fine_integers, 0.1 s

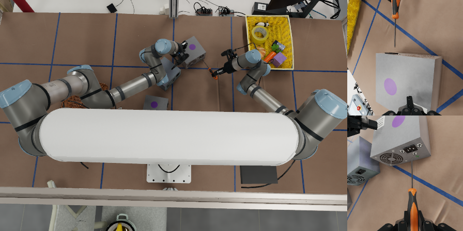R 531 -276 61, -1 57 -82, 47 -72 -51, 23. L 672 -76 111, 38 -40 -84, -49 68 -55, 0. Camera -147 -9 1627, 25 -1 -97, 1 -100 1
53107,-27632,6060,-24681,-6256,-1784,2344,67184,-7591,11061,-8878,26489,-7558,27

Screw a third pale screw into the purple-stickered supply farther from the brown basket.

51185,-28255,10783,-26727,-7513,-2653,0,60606,174,12255,-12005,25973,-6373,2700
